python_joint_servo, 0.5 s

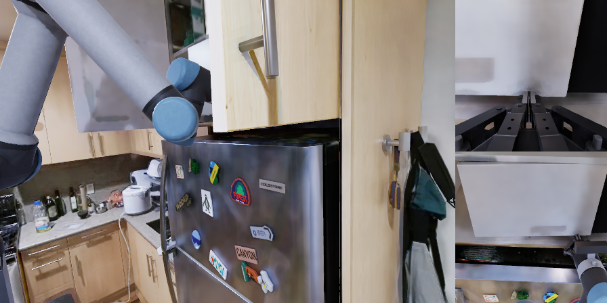R joints -218 -64 116 -213 -52 -12, 684 -176 36, 97 3 -26, 3 -100 0, 1. Camera 102 -634 -3, 69 71 -13, 71 -70 -6
arm.servo_j([-3.812, -1.110, 2.017, -3.711, -0.900, -0.216])
arm.gripper.move(0.001)

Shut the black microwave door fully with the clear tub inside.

arm.servo_j([-3.809, -1.093, 1.998, -3.726, -0.901, -0.205])
arm.gripper.move(0.000)
